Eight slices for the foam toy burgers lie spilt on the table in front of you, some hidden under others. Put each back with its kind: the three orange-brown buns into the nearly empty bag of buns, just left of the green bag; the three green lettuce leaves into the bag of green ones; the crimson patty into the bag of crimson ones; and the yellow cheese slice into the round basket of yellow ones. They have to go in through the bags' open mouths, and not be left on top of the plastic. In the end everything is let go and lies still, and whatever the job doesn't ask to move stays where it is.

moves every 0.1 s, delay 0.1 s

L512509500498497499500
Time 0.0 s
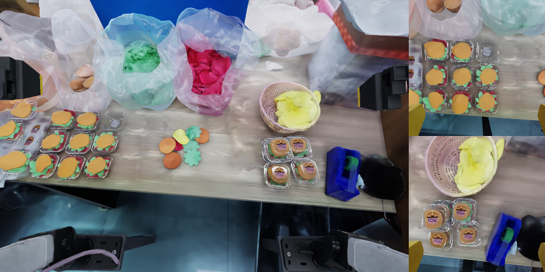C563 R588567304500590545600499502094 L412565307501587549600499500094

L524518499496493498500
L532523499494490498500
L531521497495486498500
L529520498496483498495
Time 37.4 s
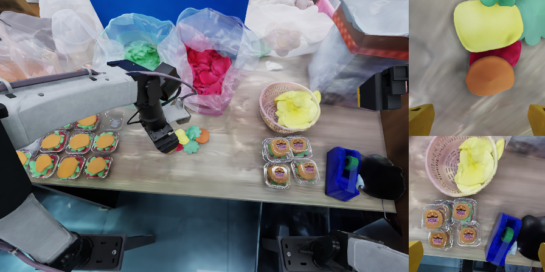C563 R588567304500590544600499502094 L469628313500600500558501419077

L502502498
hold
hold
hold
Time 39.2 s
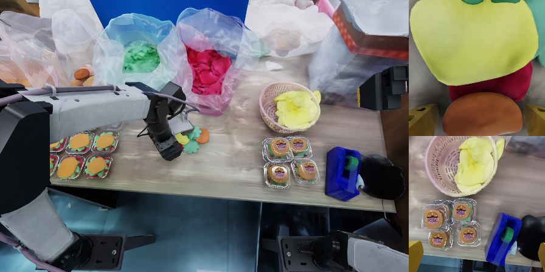C563 R588567304500590544600499502094 L470642311500600500557500418068

L497504495499499501491
L497504495498499501491
L496504495498499501491
L497505495499499501491
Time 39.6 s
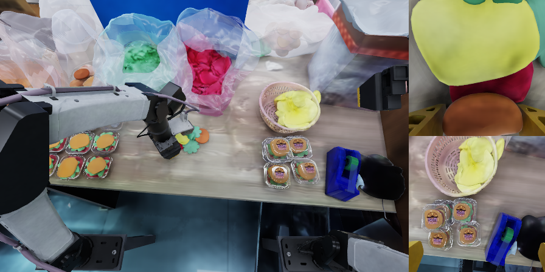C563 R588567304500590544600499502094 L470642311500600500557500418054

L497504495499499501491
L496505495498500501491
L497504495498500501491
L497504495498500501491
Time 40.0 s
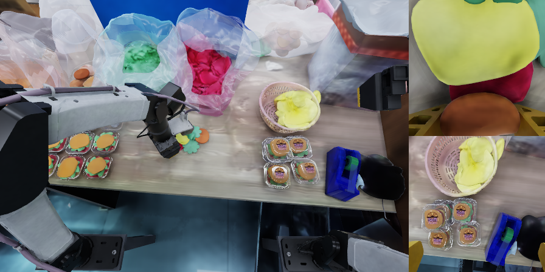C563 R588567304500590544600499502094 L470642311501600500557500418048

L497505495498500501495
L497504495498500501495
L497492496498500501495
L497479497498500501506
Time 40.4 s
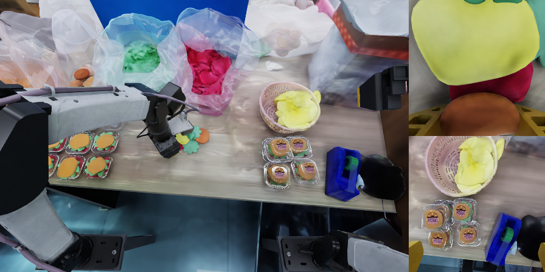C563 R588567304500590544600499502094 L470642311501600500557500418048

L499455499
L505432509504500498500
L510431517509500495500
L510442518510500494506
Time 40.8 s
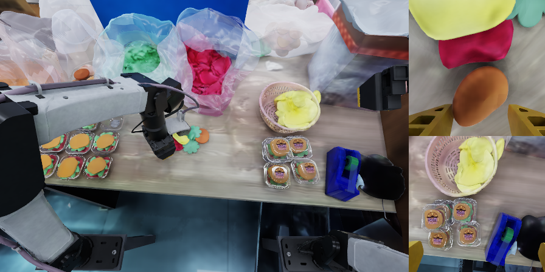C563 R588567304500590544600499502094 L468633307495600492558496418044

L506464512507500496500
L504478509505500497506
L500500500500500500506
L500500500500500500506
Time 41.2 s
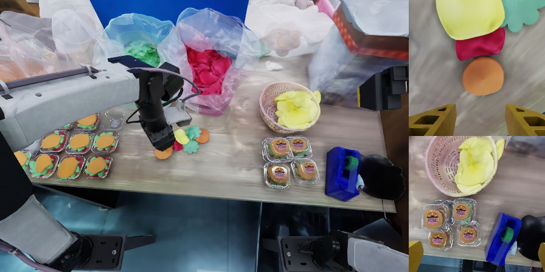C563 R588567304500590544600499502094 L469625309497600495558497418039

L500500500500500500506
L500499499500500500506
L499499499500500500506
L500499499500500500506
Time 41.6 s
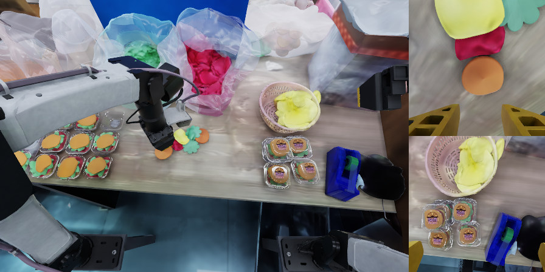C563 R588567304500590544600499502094 L468626308497600494558497418033

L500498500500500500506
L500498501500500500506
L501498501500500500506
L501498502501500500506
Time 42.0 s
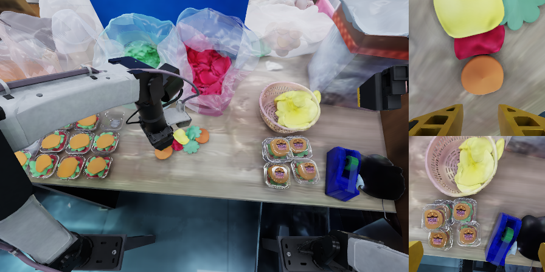C563 R588567304500590544600499502094 L468626308497600494558497418027

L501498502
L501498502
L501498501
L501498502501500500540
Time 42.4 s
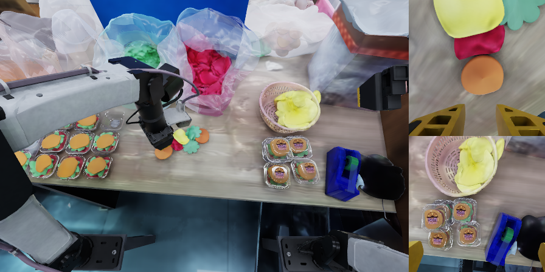C563 R588567304500590544600499502094 L468626308497600494558497418024

L501498502501500499540
L501498502501500499533
L500498502500500500515
L500498501500500500507
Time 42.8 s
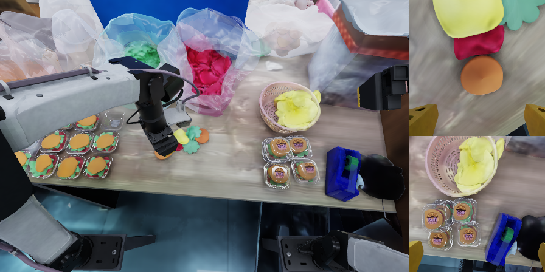C563 R588567304500590544600499502094 L468626308497600494558497418075

L501498502
hold
hold
L498515497502500499500
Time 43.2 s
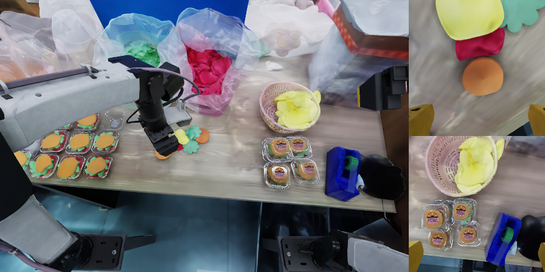C563 R588567304500590544600499502094 L469625309497600495558497418078

L496529493504500498500
L492539486
L491536484501500500500
L494527490
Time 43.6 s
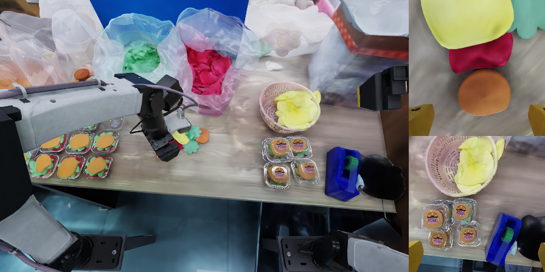C563 R588567304500590544600499502094 L468635308499600498558499418078

L495522490
L495515492
L496511492
L496509492
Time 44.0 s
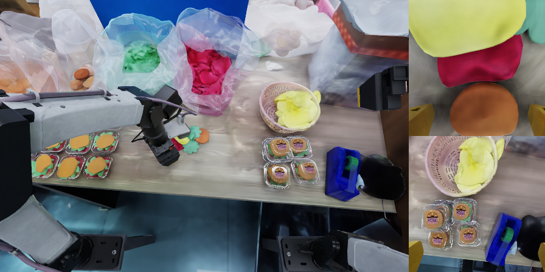C563 R588567304500590544600499502094 L468641307501600500558500418078

L496508492
L496508492498500502495
L495507492498500502495
L496507492498500502491
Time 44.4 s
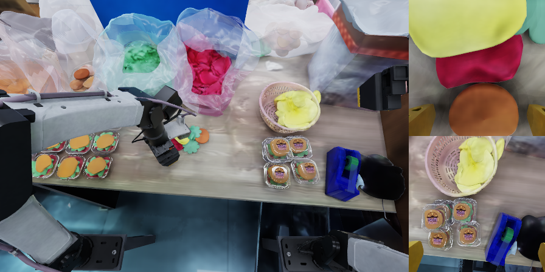C563 R588567304500590544600499502094 L468641307501600500558500418075

L495507493498500502491
L496506494498500501491
L497504497499500501491
L498503497499500501491
